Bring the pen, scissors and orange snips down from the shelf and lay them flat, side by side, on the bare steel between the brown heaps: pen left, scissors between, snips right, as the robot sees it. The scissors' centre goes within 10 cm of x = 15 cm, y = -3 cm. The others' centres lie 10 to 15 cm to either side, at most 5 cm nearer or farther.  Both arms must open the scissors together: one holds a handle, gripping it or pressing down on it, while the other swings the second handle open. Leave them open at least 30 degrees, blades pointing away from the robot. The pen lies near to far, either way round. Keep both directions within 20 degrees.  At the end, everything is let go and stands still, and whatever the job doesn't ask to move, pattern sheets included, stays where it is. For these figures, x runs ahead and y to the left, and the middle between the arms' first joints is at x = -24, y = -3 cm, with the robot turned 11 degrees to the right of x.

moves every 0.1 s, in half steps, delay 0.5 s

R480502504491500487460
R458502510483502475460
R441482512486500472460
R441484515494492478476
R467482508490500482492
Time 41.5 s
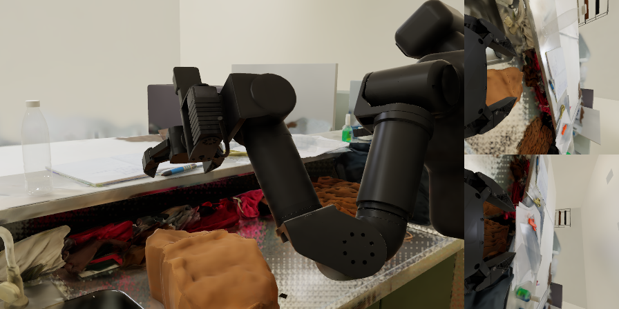C511 R604553619420526554556500583103e676579525 L472554472473557577594500534104e543567401

R489492502489506488500e591412588
R486494512482512476500e561380624
R468488515475514466500e533344655
R451480517469516458500e498314670
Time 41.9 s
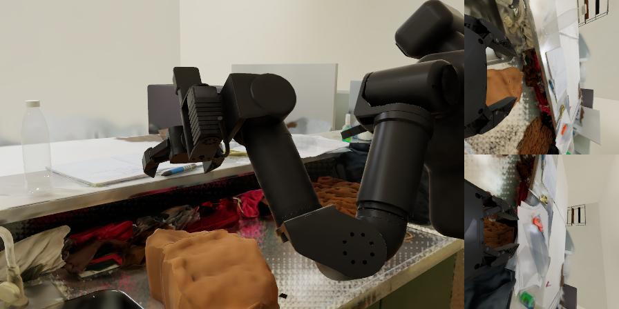C511 R596555621426544551556500583063e675574540 L472554472473557577594500534104e543567401

R443474520465518451500e475286674
R444472533461526446500e444272661
R449474548460532442500e412270642
R482480558468534448500e430304605
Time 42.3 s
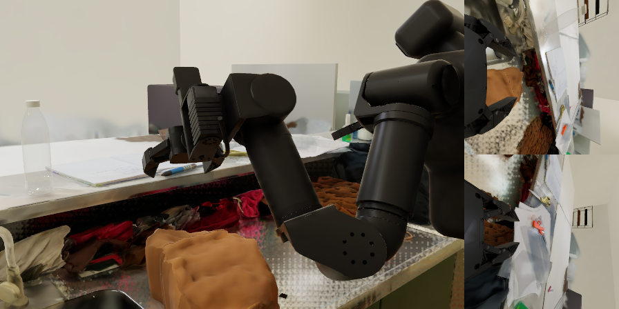C511 R589557621428550547555499584059e679566552 L472554472473557577594500534104e543567401

R486482569472540453500e416332571
R475480565482536465500e410374540
R457482535491520481500
R470490511496508493500
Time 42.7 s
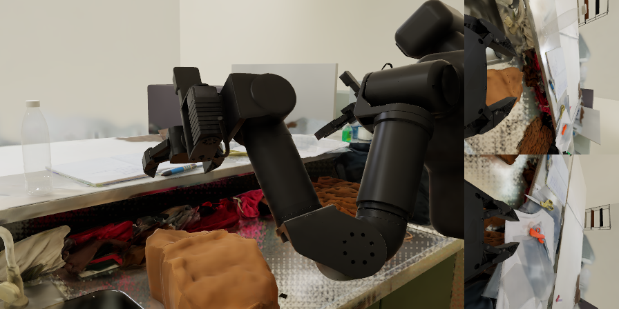C511 R573557618435565539553502585059e674548569 L472554472473557577594500534104e543567401

R474496507496508495500
R473498508493510495500e472460501
R469498504495508497500e472456501
R481492512500508494500
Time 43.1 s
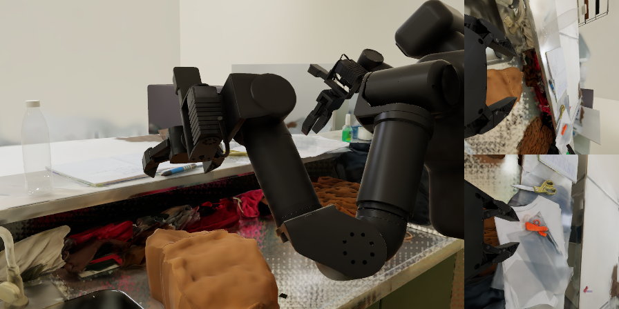C511 R567555627462585537570500572059e659522582 L472554472473557577594500534104e543567401

R483496505497506497500
R484498503497504497500
R486498505497504497500
R484498503499504498500e483476496
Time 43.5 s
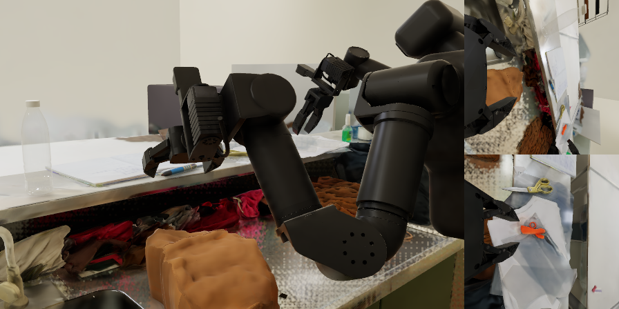C511 R561555628467588535574501567059e650516582 L472554472473557577594500534104e543567401

R487498503499506498500e486474496
R495496507
R498496504
hold
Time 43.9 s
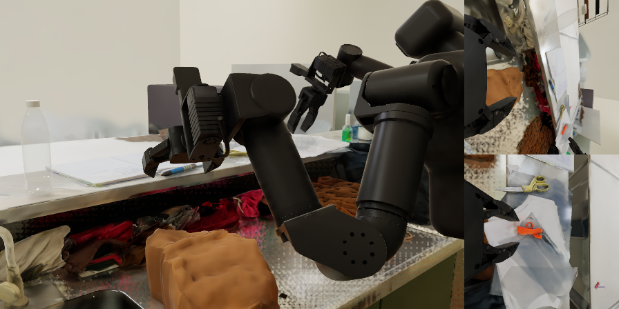C511 R558555630471589535577500564059e645512581 L472554472473557577594500534104e543567401

hold
hold
R491522511
R486540520
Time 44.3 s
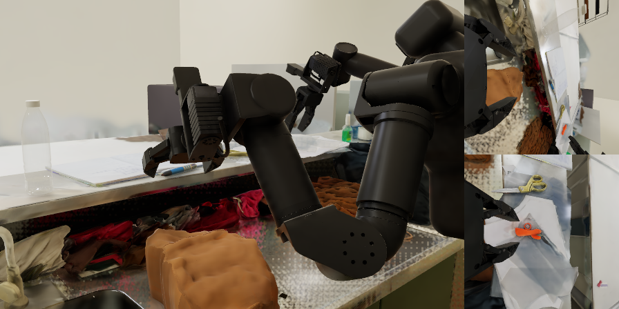C511 R555554630473590535579500562059e642508581 L472554472473557577594500534104e543567401

R489542518499502498500
R491536514
R495520507
R500518500
R500522500
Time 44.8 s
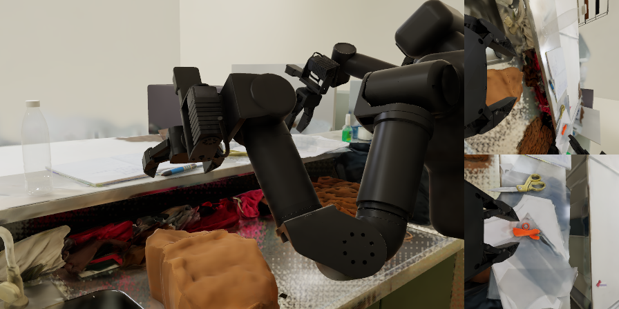C511 R554556632472589535579500562059e641508580 L472554472473557577594500534104e543567401

R502524499
R503520500
R503518500
R503518500
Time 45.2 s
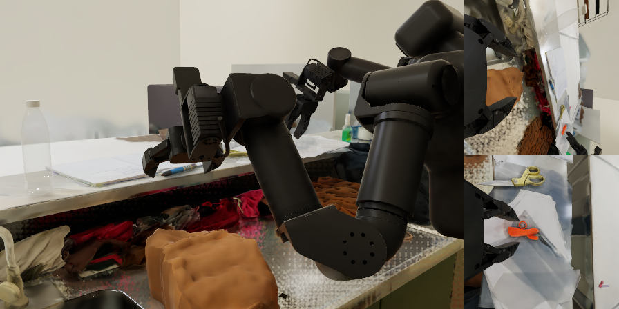C511 R552562635473590535579500561059e638509579 L472554472473557577594500534104e543567401

R504520502
R503516500
R503510500
R501504502
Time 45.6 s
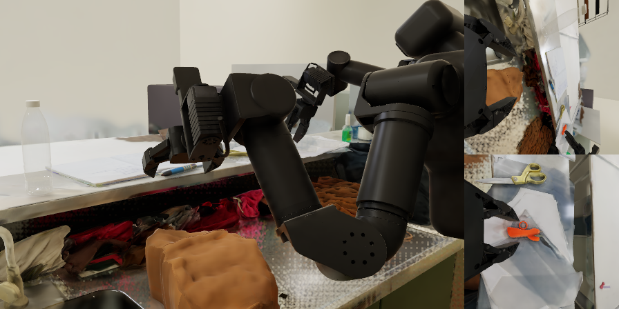C511 R552566634473590535579500561059e638511579 L472554472473557577594500534104e543567401

hold
hold
hold
hold
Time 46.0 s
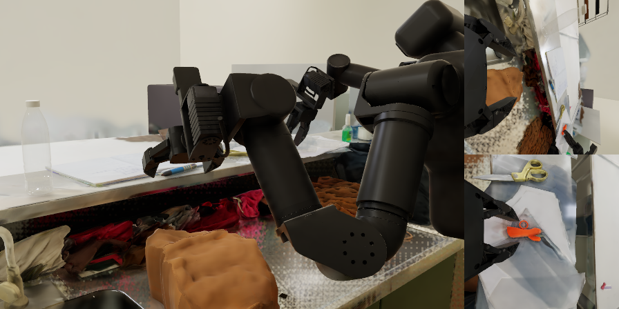C511 R552568634473590535579500561059e639512579 L472554472473557577594500534104e543567401

R500502500500500500460
R500500500500500500460
R500500500500500500460
R500500500500500500470
R500500500500500500470
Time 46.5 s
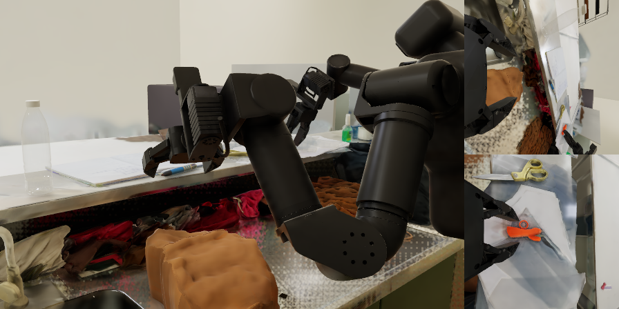C511 R552568634473590535579500561059e639512579 L472554472473557577594500534104e543567401

R500500500500500500470
hold
hold
hold
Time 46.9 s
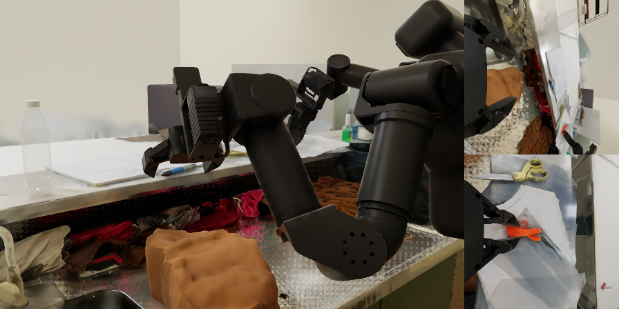C511 R552569634473590535579500561032e639512579 L472554472473557577594500534104e543567401

hold
R505464496
R508426491
R513428470501496502490
R523454450501494502490
R531480441500494503490
R531492438501492502490
R531498435500492500490
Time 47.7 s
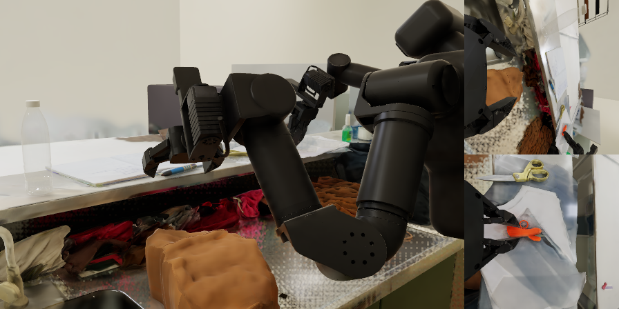C511 R554563633474590534579499561032e641512580 L472554472473557577594500534104e543567401

R530502434500492500490e562496507
R520502459e548480506
R524498463502496499490
R528494446500494500490
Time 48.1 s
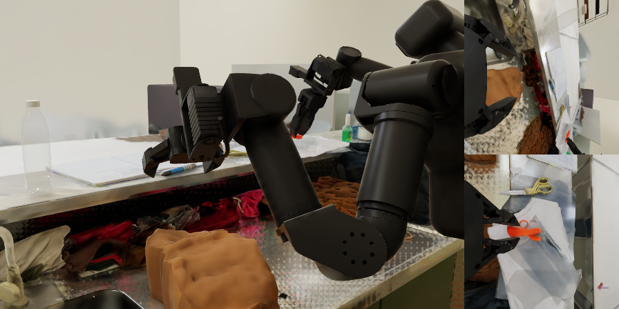C511 R559556622472590534577500564032e650513582 L472554472473557577594500534104e543567401

R531496435500492500490
R521500457e537480500
R521500457501496502490e538472498
R530496450503494500490
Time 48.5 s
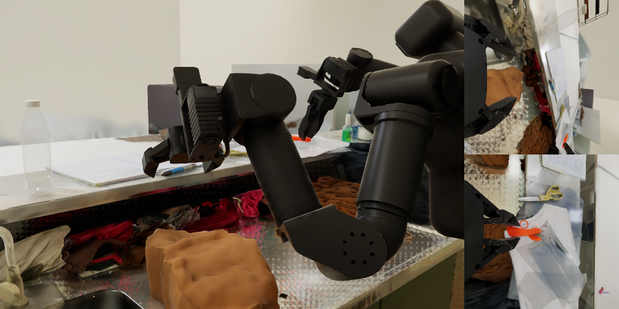C511 R564556611470590532574500567032e661513583 L472554472473557577594500534104e543567401

R530498434502492499490
R520498459
R520504456500494500490e529482496
R526510445500494500490e536480495
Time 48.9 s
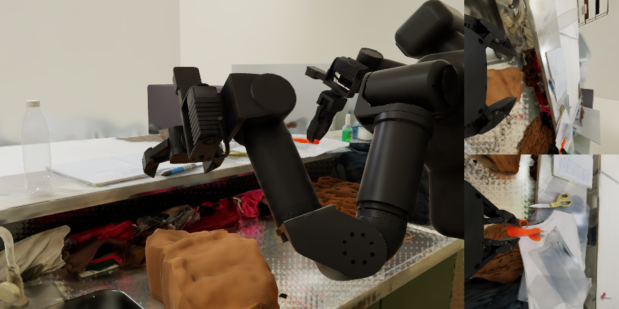C511 R568557601469590531572501570032e668512583 L472554472473557577594500534104e543567401

R531508435502492499490
R518506457
R517514459500496500490
R523524448500496500490
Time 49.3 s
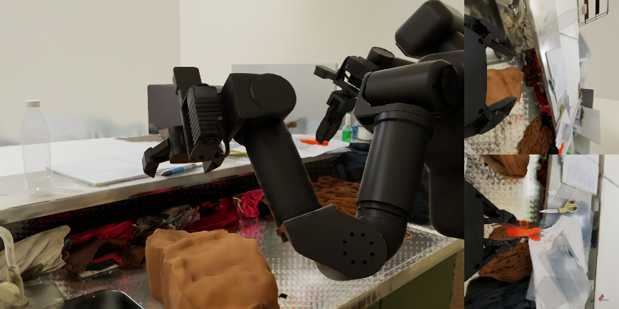C511 R574557590468590530569501572032e675510582 L472554472473557577594500534104e543567401

R527530437500492500490e524496494
R517520459e516488497
R512524465502496499490
R511536458501496502490
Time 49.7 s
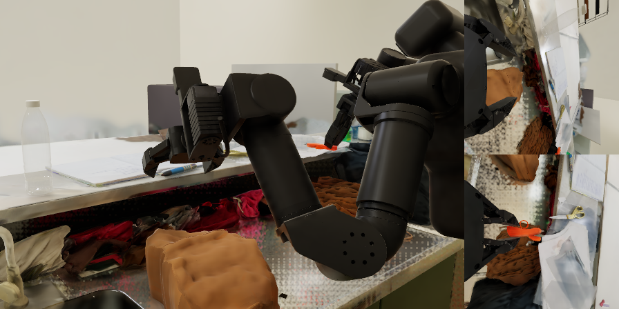C511 R578559580467590529566500575032e680508581 L472554472473557577594500534104e543567401

R518550444499494498490
R512536463
R506540471
R502552469500496500490
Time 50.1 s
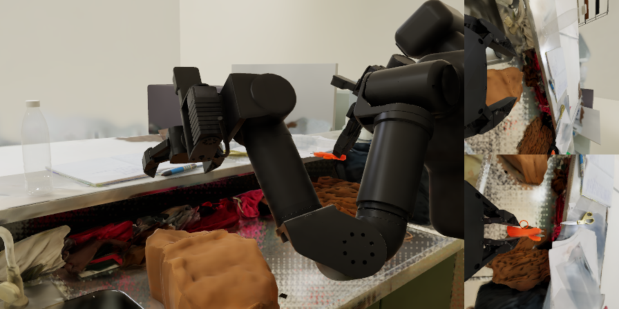C511 R582564571466590528564500577032e683508580 L472554472473557577594500534104e543567401

R509568455499494498490e490520501
R506544468e493508501
R505544472
R496554474500498500490
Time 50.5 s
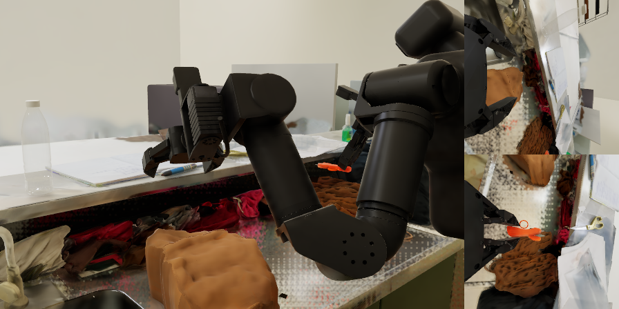C511 R584571563465590527562500578032e684511580 L472554472473557577594500534104e543567401

R504572462497496497490
R505548472
R504548475
R497558479500498500490
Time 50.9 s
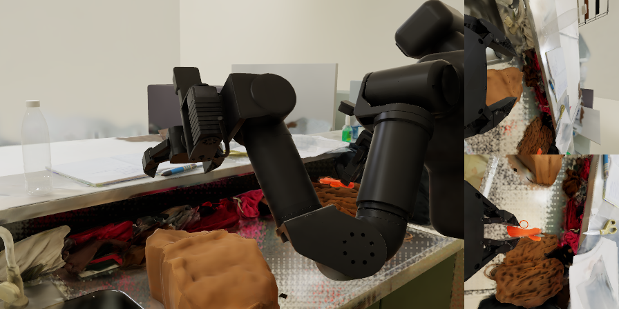C511 R584582557465590527561500580032e682515580 L472554472473557577594500534104e543567401

R505574469
R506548479
R505550485497498500490
R498562491
